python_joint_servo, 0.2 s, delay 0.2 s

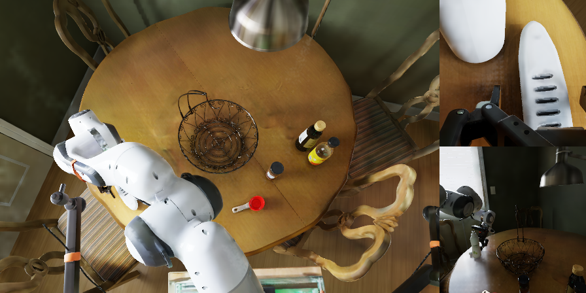R joints 30 64 21 -65 -3 93 16, 395 453 15, -58 -21 -79, -47 88 10, 84. Camera 220 91 1004, 33 0 -94, -2 -100 0
arm.servo_j([0.522, 1.109, 0.362, -1.129, -0.059, 1.624, 0.280])
arm.gripper.move(0.084)

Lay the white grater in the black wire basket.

arm.servo_j([0.523, 1.104, 0.362, -1.133, -0.058, 1.622, 0.282])
arm.gripper.move(0.085)
